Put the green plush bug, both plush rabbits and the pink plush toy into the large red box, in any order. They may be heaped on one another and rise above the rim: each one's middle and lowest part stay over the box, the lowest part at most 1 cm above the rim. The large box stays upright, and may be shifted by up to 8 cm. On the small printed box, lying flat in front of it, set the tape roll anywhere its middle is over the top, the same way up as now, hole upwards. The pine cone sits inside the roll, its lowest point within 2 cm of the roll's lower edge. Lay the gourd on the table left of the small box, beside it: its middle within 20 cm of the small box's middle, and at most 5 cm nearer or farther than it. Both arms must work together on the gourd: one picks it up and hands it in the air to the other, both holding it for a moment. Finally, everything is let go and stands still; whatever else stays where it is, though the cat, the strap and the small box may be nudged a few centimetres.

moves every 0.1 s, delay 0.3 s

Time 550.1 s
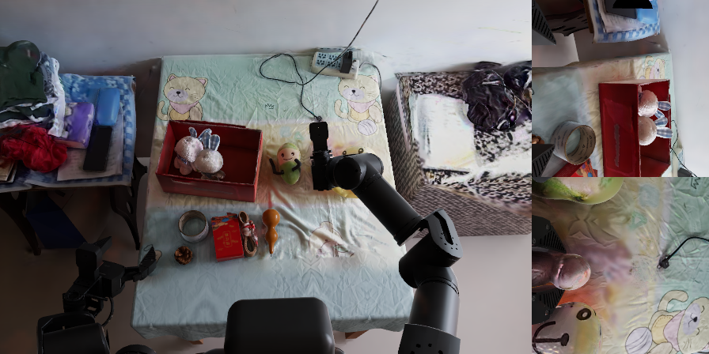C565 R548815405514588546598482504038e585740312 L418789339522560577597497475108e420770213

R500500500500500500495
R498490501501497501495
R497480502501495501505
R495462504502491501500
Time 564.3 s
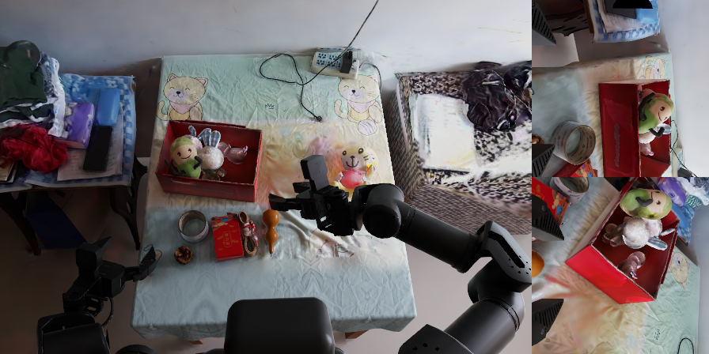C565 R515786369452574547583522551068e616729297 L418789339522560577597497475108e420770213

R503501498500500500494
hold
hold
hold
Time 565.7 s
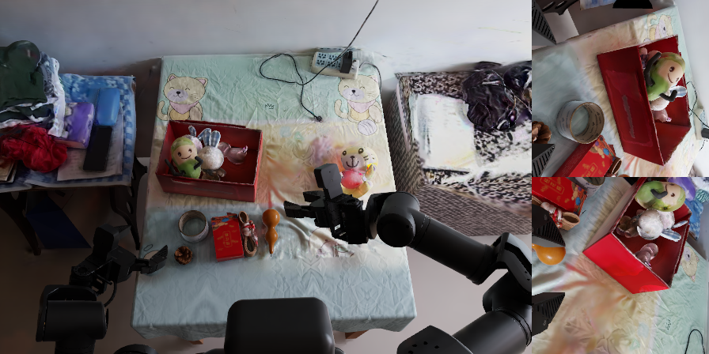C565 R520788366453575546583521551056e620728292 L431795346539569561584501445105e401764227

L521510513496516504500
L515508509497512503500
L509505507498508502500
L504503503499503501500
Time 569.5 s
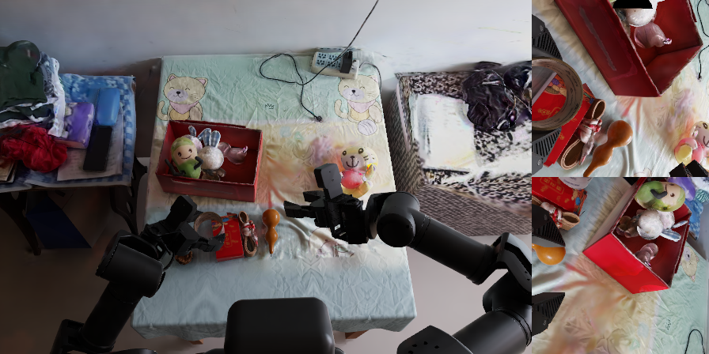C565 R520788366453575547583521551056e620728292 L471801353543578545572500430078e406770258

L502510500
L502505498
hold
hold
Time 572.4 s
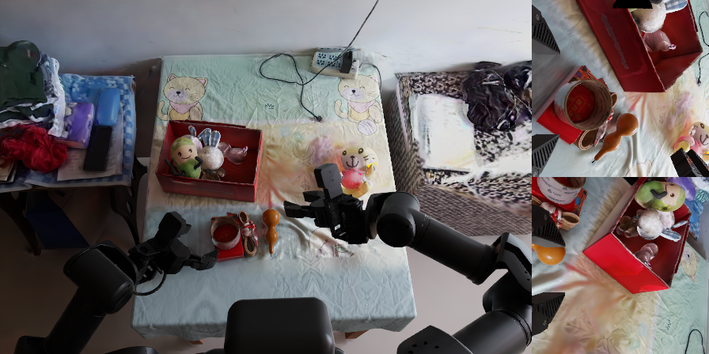C565 R520788366453575547583521551056e620728292 L457796340541578547576500435089e389756245

L474508486499498501488
L483506489499499501490
L492503494499499501494
L498501497
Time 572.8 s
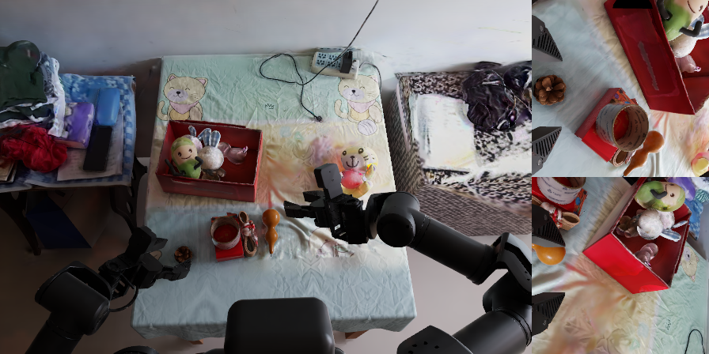C565 R520788366453575547583521551056e620728292 L441800333537579548579500438072e383746230

hold
hold
hold
hold
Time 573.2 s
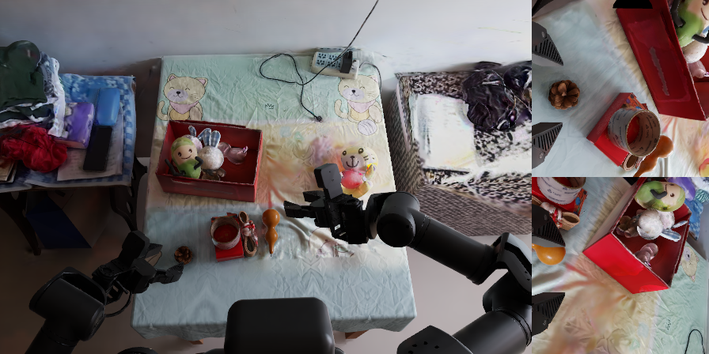C565 R520788366453575547583521551056e620728292 L440801331536580547579500439068e383745228

L504508505
L508516509
L509523512
L511526514
L509522512
L507517509
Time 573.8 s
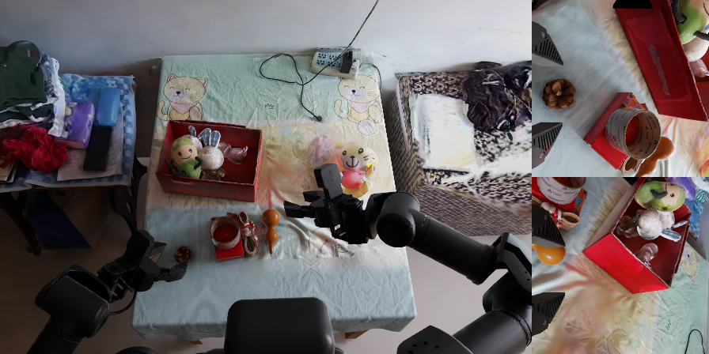C565 R520788366453575547583521551056e620728292 L443806335536580548579500439068e383747231

L503509505500501500494
L501503501500500500494
L499501500500500500488
L499501500500500500488
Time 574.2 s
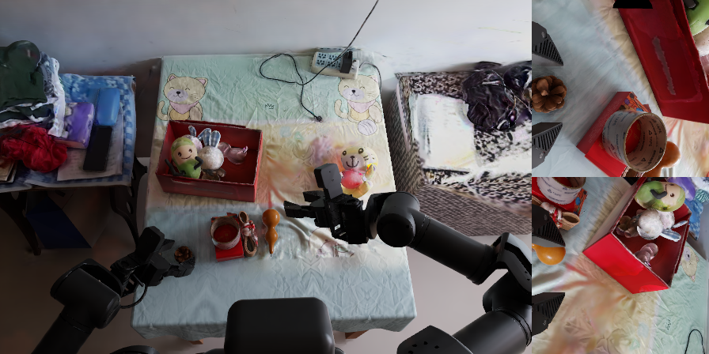C565 R520788366453575547583521551056e620728292 L446812338537580547579500439067e384749235

L499501500500500500488
L499501500500500500488
L499501500500500500488
L499501500500500500488
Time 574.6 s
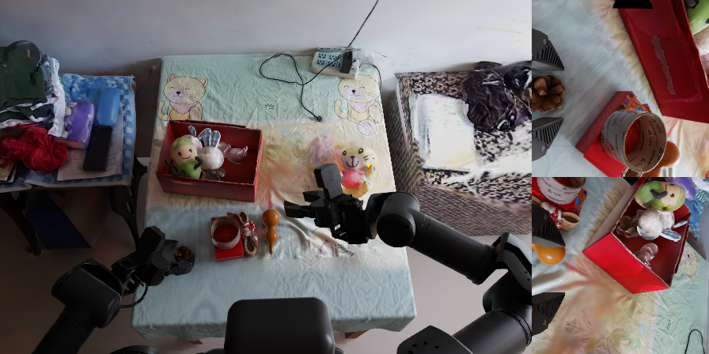C565 R520788366453575547583521551056e620728292 L446812338537580548579500439052e384750236

L499501499500500500488
L498501499500500500488
L499502499500500500488
L499502500500500501494
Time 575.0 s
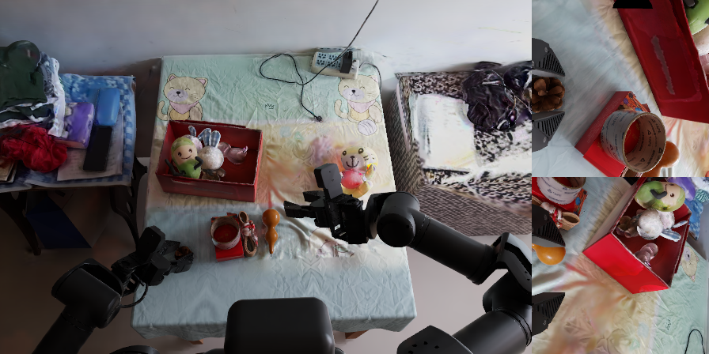C565 R520788366453575547583521551056e620728292 L446812339537580548579500439042e384750235

L499501499499500501494
L499502499499500500494
L499502499500500500504
L499502499
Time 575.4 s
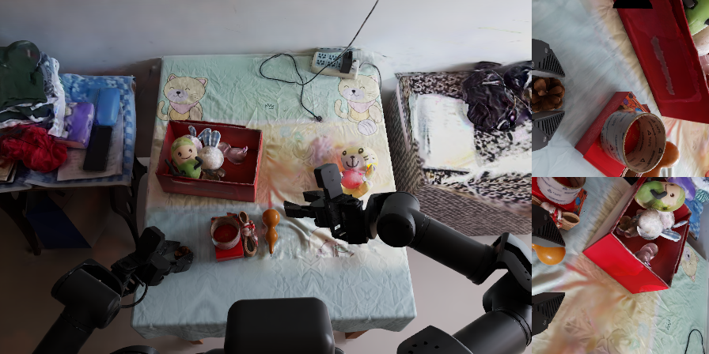C565 R520788366453575547583521551056e620728292 L446812339537580548579500439042e384749235

L499501499
hold
hold
hold
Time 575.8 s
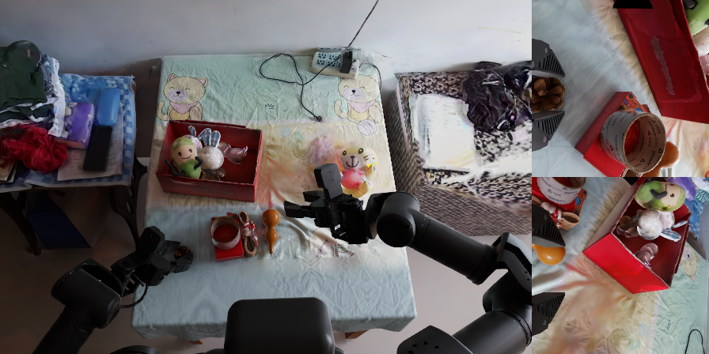C565 R520788366453575547583521551056e620728292 L446812339537580548579500439042e384750236

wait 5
L503492501
L506482502
L512464507
L515451510
L519445514
L521445516503501500500
L527455519503501499500e507503554
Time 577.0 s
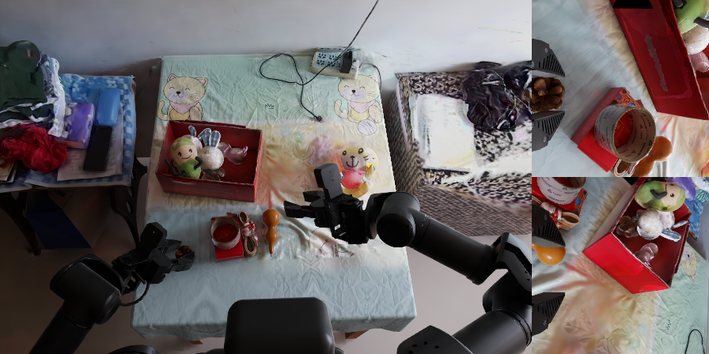C565 R520788366453575547583521551056e620728292 L450800338536581546579499439042e386753245

L531466523503500499500
L534484522
L541493522e507492541
L536506516e504493525
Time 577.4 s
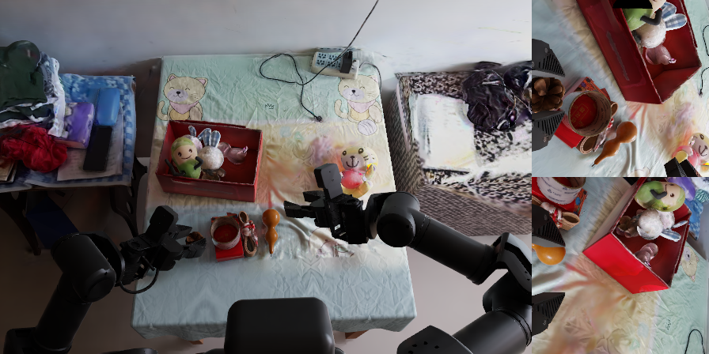C565 R520788366453575547583521551056e620728292 L459786343536580547579500439042e390756259

L526516511
L518521505
L511522503e496498495
L505519500e487490493
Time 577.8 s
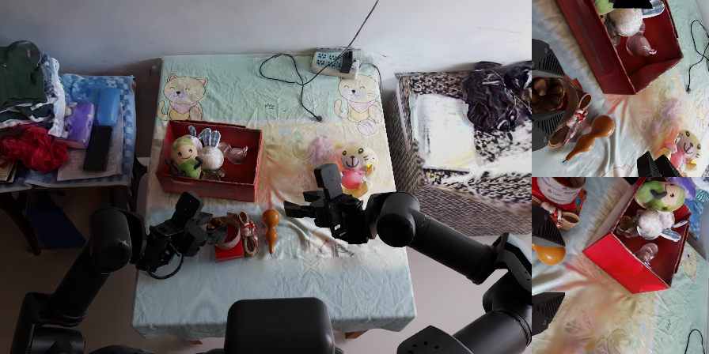C565 R520788366453575547583521551056e620728292 L472787350536580548579501439042e392754271

L503517497
L503508499
L503502498
L502498501
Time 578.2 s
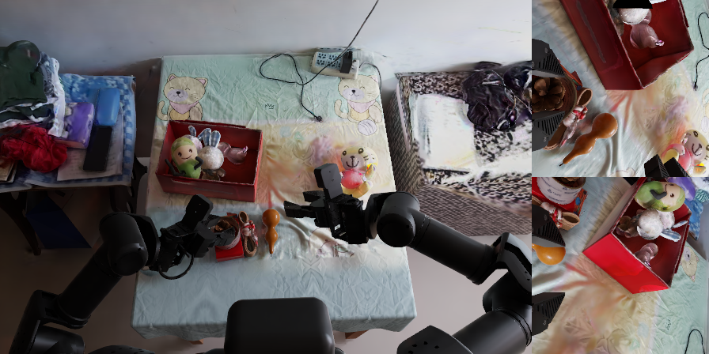C565 R520788366453575547583521551056e620728292 L474795351536580548579501439042e392755270

L502498501
L502498501
L502498501
L502498501
L502498501
L501498500
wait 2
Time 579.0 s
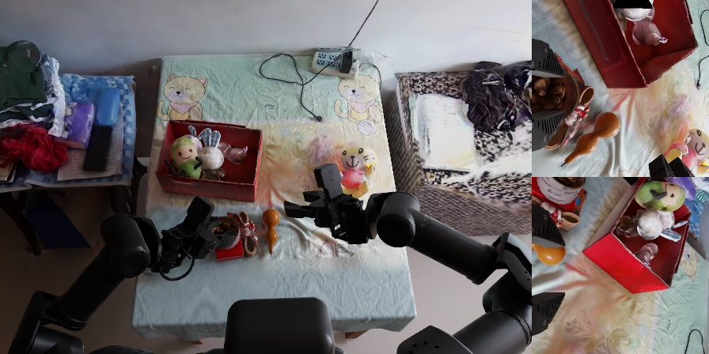C565 R520788366453575547583521551056e620728292 L475796350537580547579500439041e392755270

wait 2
L500500500500500500514
L500500500500500500512
L500492500500500500510
L500483500e491486508
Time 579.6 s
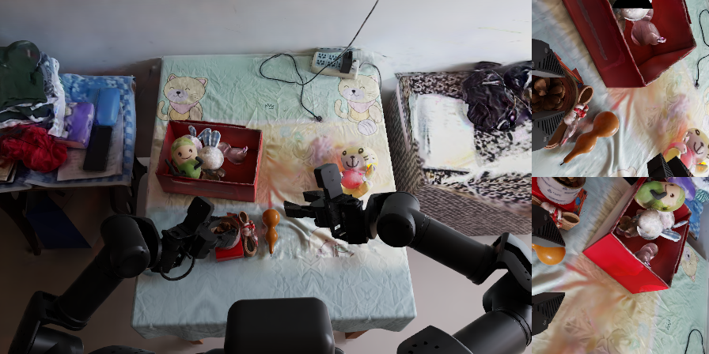C565 R520788366453575547583521551056e620728292 L475796350537580547579500439043e392754270

L496470498501500500510e486477509
L491464495501500501509
L491463493501500501517
L490465493502500501513
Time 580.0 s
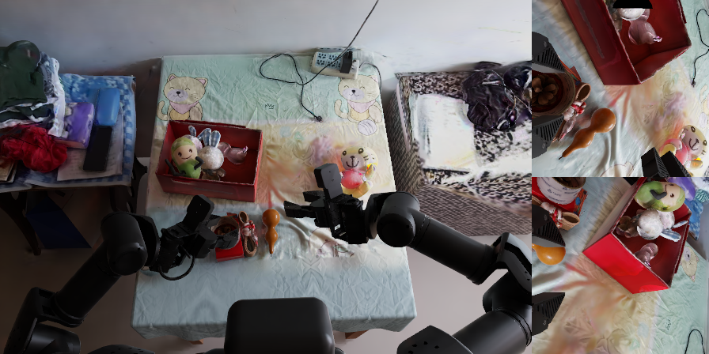C565 R520788366453575547583521551056e620728292 L475790349537580547579499438055e390750272

L492475495502500500512e485475499
L494483497501499500507e487478498
L498493497
L500498500
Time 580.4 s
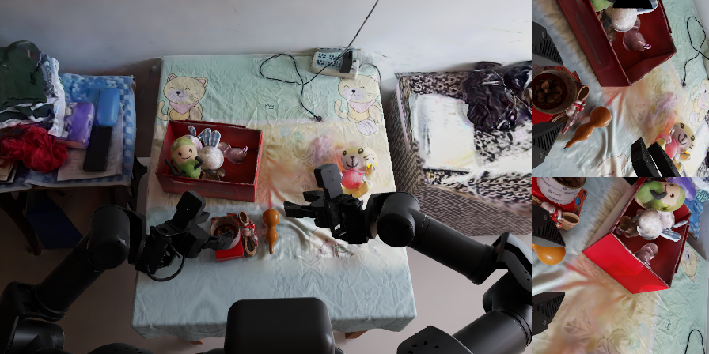C565 R520788366453575547583521551056e620728292 L471776346537579548579500439071e385742273

hold
hold
R496505491500504499500
R491510482500509498500
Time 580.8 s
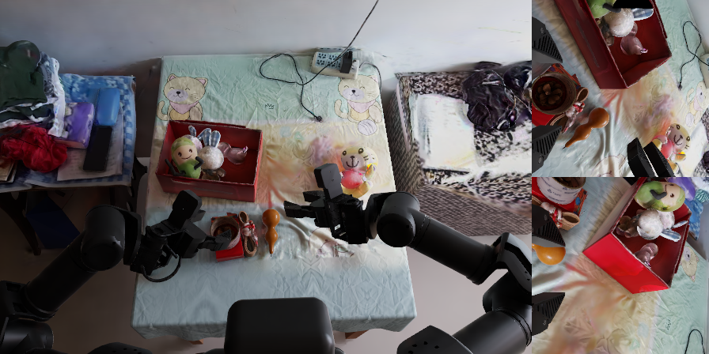C565 R520788366453575547583521551056e620729292 L471775345537580548579500439075e382738273

R480520462499514497500
R475525452499518496500
R470528445498517496500
R472526448498517497500
R478520460498512498500
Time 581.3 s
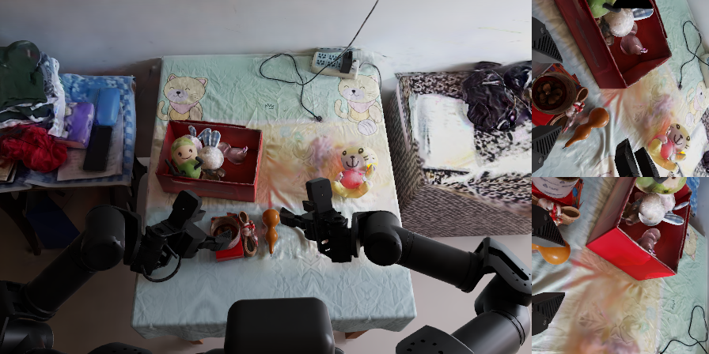C565 R516795355473577558595513528056e613740291 L471775345537580548579500439075e382738273

R483515470498507499500
R492507488499504500500
R495504494
hold
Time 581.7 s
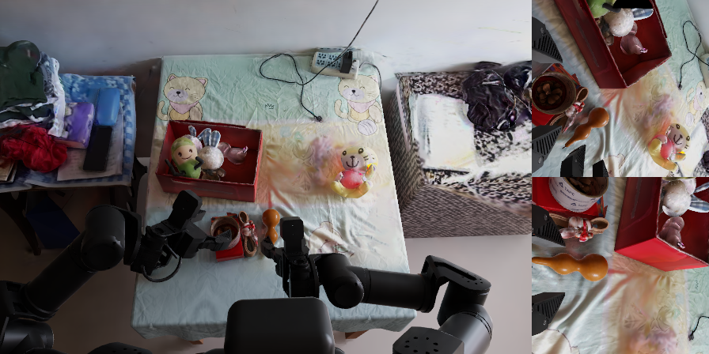C565 R509801343485578561599510512056e603752290 L471775345537580548579500439075e382738273

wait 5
R499506505
R497513510
R496519514
R495522516
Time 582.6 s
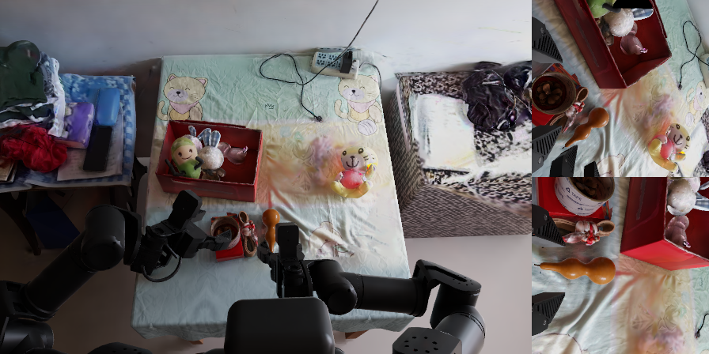C565 R508803342485578560599510511056e600755290 L471775345537580548579500439075e382738273

R496523517
R496523517
R497518513
R497512510
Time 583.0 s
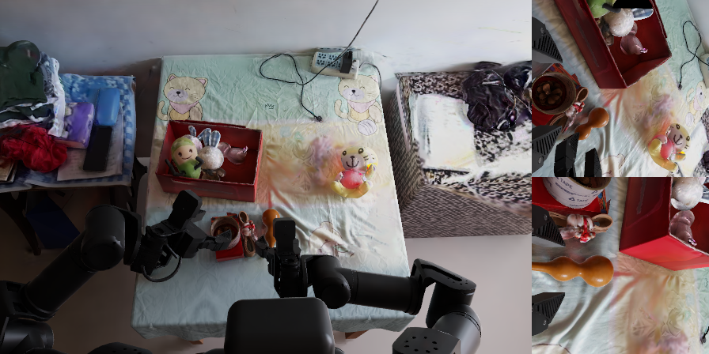C565 R506812349485578560599511511056e598756291 L471775345537580548579500439075e382738273

R498505505500499500460
R499501502500499500460
R500500501500499500460
R500500501501500500466
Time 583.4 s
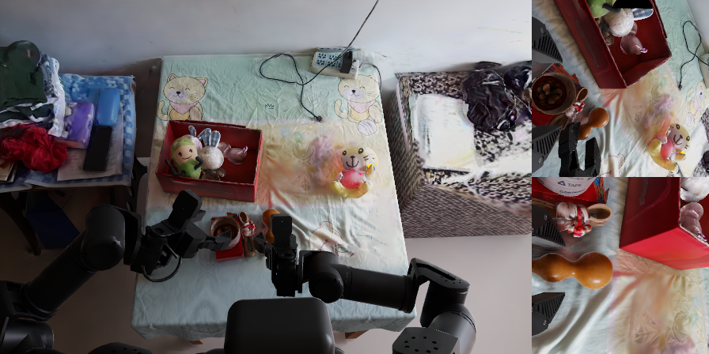C565 R505816352485579560599511511047e596757291 L471775345537580548579500439075e382738273

R501500501501500499467
R500501500500500499467
R499500499
R499490498500494500490 L505499498501510499500
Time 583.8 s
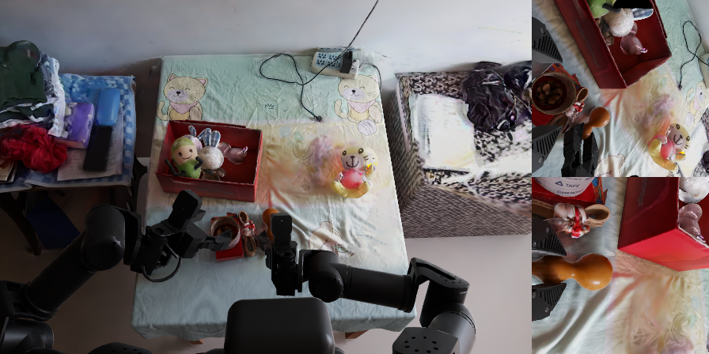C565 R505816353485578561599510511033e596757291 L471775345537580548579500439075e382739273

R500480497500489500490 L509498495501519498500
R502469498501483500490 L510496494502523497500
R501463496501479500490 L512496494502525497500e491485496
R502463495502476500490 L515496490502528497500e486474496
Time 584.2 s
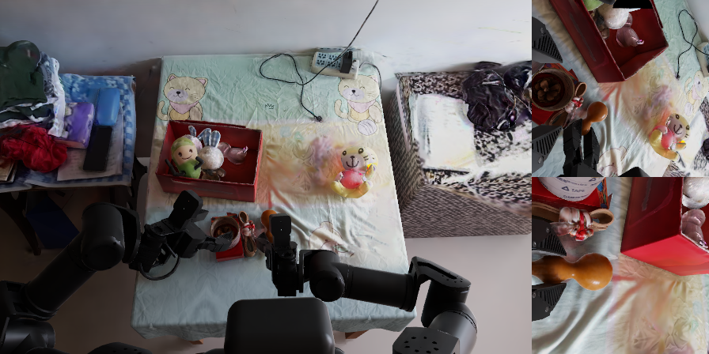C565 R505814351481579558598510518033e599754292 L473774344545579542569499428075e382738273

R502466494502473500490 L513497488502530497500e488476498
R504472493502473499490 L514499486502532497500
R504474494502474500490 L513501487501531498500
R504478491501474500490 L509502491500523498500
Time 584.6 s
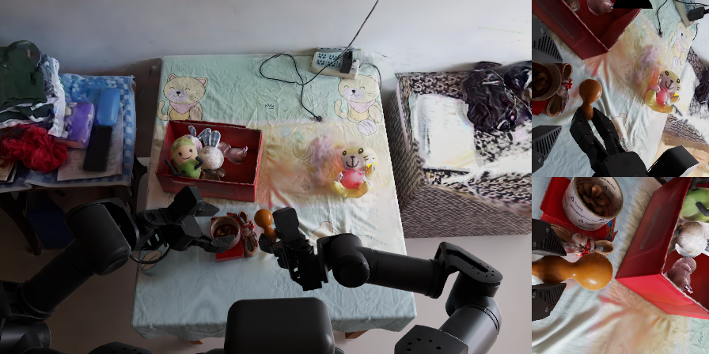C565 R504801346461579547585512551033e609742295 L479772342561575527541499409075e381736274

R505479492502474499490 L509500495501517498500
R504481492502473499490 L504501498501508499500
R504482491502473499490e505486501
R505485493501477499490e503490501
